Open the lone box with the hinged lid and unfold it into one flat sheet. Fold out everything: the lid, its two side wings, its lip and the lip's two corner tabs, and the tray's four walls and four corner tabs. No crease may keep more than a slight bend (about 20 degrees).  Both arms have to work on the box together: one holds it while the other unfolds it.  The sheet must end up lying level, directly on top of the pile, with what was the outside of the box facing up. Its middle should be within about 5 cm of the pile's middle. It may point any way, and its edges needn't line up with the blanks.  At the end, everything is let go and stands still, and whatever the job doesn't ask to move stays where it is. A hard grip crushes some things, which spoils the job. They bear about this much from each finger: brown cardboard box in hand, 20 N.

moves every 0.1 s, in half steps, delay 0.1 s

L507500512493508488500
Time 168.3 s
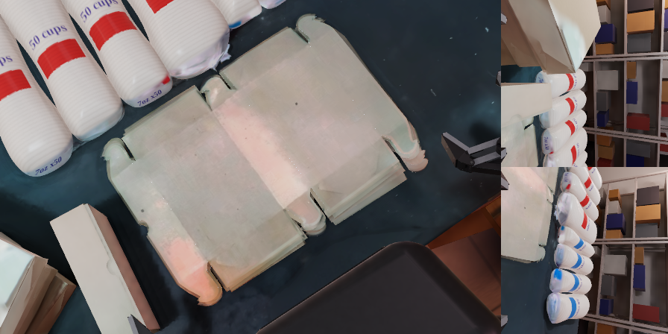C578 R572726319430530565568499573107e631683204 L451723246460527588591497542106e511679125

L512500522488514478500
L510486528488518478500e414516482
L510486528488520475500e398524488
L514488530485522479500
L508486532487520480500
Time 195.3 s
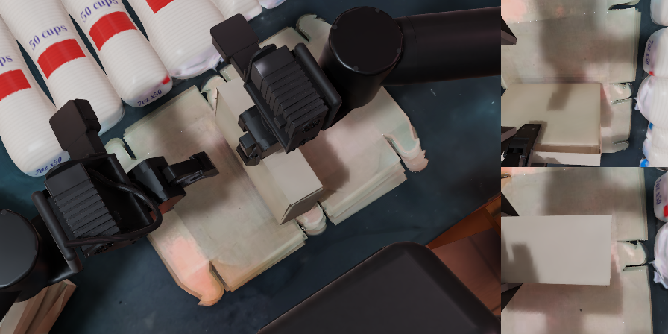C578 R510736305496600497585505553052e596679316 L484729290546584528571446546080e415663205

R505504508504498493500e489466517 L505494508
R499510504e494470513 L499496504
R501510506 L499496502
R502512504 L499496502
R501514503 L499496502
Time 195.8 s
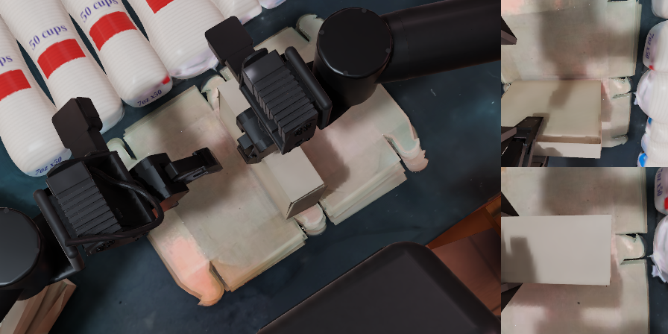C578 R511737305500600500584500554052e593673320 L485729291548583529570444545080e415664205

R501512503e495470511 L501496503
R500508500e495470511
R504504505
R503502502
R503502502
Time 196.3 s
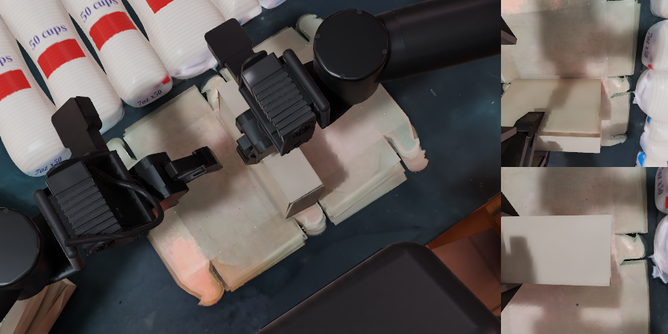C578 R511739306500600500584500554052e593670321 L485728291548583529570444545080e415664205

R503502502
R503502502
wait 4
R500500500500500500527
R500500500500500500527
R499498502501500503520
R499498502501500503506
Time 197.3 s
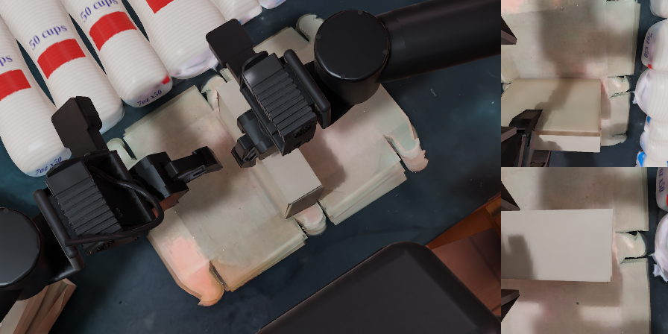C578 R511739306500600500584500554076e593670321 L485728291548583529569444545080e415664205

hold
hold
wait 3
R500470500495500508500
R502440501488500518500
R503426509489502521500
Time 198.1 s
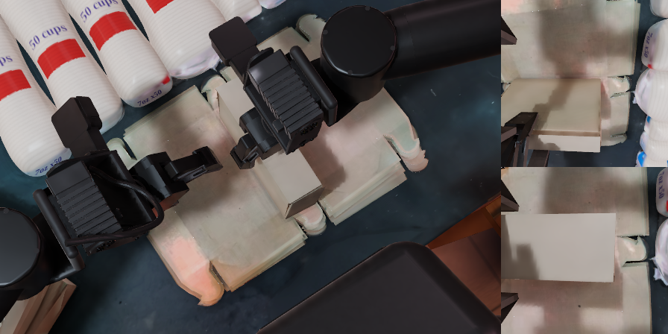C578 R511736305496600497584506554079e596669321 L485728291548583529570444545080e415664205

R511462517485502526500
R517498518482500531500e569484485
R528520523481502529500e569492478
R526522522481504529500
R524520518483504527500 L522512514502500497500
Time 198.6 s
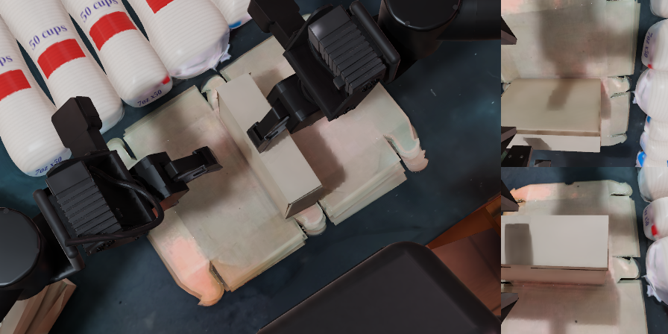C578 R514731308469593481578536551079e611664318 L485728291548583529570444545080e415665206

R522518517483502522500 L545524529505500492500
R519516515486502517500 L552528529505502492500
R516514515489502517500 L549530527503502492500
R514512511489502517500 L546526525503500492500
R514512511491502513500 L539524521502500494500e522536521
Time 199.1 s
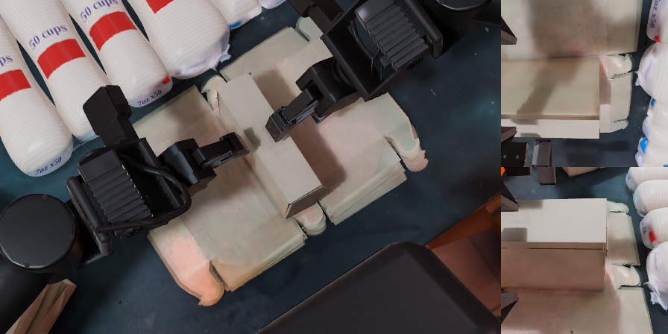C578 R517734310451582470569557544079e619664314 L496733298552579533566438542080e419669212

R512510510492502512500 L531520515501500496500e519532515
R509506508496500507500 L520514513
R507514504 L508516505
R501518503 L501520503
R500520500 L497522501
